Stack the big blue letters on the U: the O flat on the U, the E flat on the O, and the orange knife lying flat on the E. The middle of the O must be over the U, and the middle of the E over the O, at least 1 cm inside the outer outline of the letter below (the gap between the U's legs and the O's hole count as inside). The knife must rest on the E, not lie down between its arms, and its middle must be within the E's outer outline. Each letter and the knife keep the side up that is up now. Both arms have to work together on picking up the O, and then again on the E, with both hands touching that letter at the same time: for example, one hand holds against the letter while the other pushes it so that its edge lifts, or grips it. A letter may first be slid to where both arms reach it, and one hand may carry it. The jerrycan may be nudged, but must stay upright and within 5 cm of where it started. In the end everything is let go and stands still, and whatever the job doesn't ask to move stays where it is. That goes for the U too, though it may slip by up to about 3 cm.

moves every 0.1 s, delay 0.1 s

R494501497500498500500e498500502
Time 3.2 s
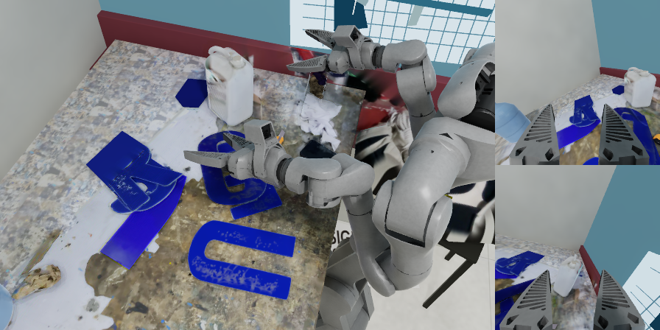C553 R536702511423534554544467583119e634730422 L474704420426536557567529568119e573732344

R477503487500494499500e494502508
R456506475500489499500e487503516
R436508461500483498500e481504524
R426513450501478496500e474503532
R420518439501475494500e469501538
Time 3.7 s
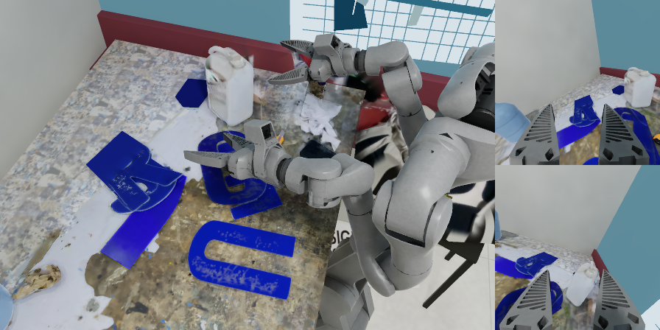C553 R516706497414537537525467591119e628731428 L474704420426536557567529568119e573732344

R423525436502474491500e465498544
R431532437502474488500e461493549
R442540446503476486500e460488552
R455546460503479483500e460482554
R469549481504483481500e460475554
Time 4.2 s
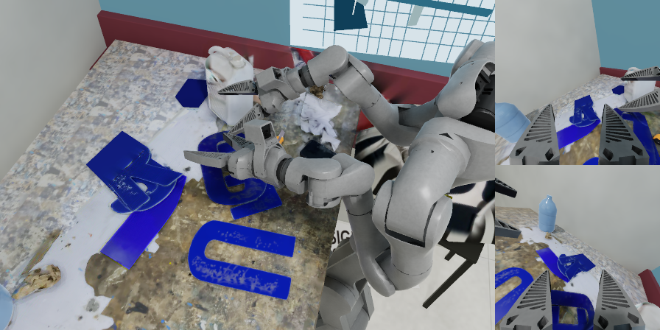C553 R481725462417555495473468591119e611727450 L474704420426536557567529568119e573732344

R481546500503487480500e462469553
R491541519502491479500e465464551
R498532536502496480500e468460548
R503521548501501482500e473458544
R507509554499504484500e478458539
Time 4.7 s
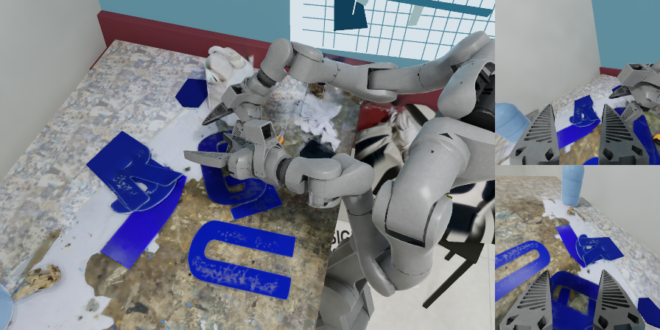C553 R477751465448583481445485582119e594710476 L474704420426536557567529568119e573732344

R508499555498506487500e482459534
R508492550498507489500e486463528
R507489544499508492500e490469521
R505488533498506495500e494477515
R503491521499504498500e497486509
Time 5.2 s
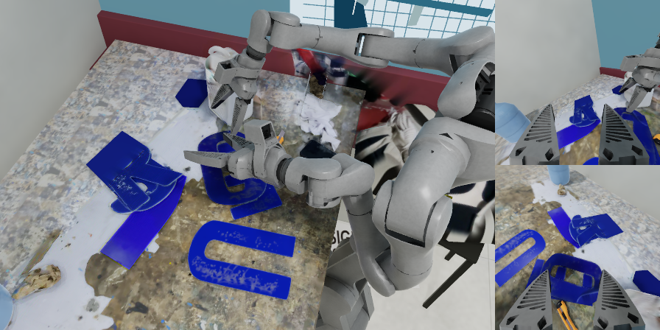C553 R481750486463591481453499588119e587695489 L474704420426536557567529568119e573732344

R501495509e499494504
R500499503
hold
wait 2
R500502499501499499500e499498500
R498507496503495499500e497498499
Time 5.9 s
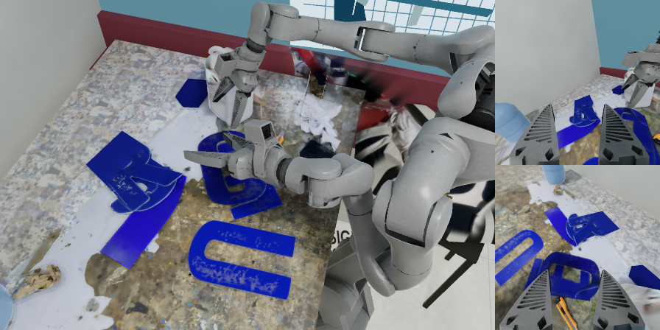C553 R482749488463591482454499589119e586692490 L474704420426536557567529568119e573732344

R495513493506490499500e496497498
R495521490509485498500e495496498
R494526489512480498500e494495498
R494529489514477498500e493493498
R495533490514475497500e493492498
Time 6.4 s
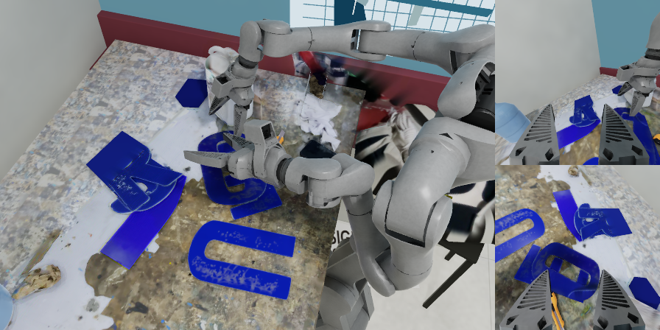C553 R481763483472595489430488570119e585691490 L474704420426536557567529568119e573732344

R498535493514473497500e492491499
R501536498514472496500e493490500
R506536503514472496500e494488501
R509534509513473495500e495487503
R513531515511474494500e495487503
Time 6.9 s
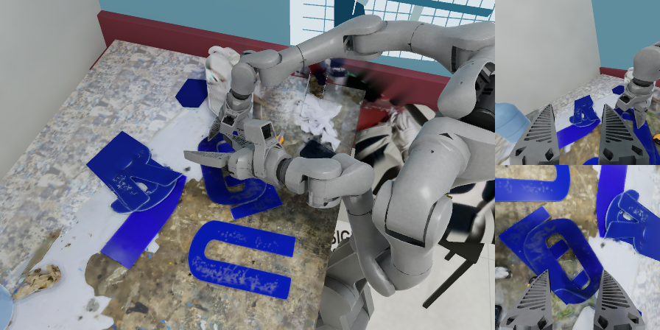C553 R485783483483599502406483529119e582687490 L474704420426536557567529568119e573732344

R515526520510476494500e496486504
R518522524509478494500e497486505
R518517526507481494500e498486505
R517512526506484494500e498487505
R514507524505488495500e498489504
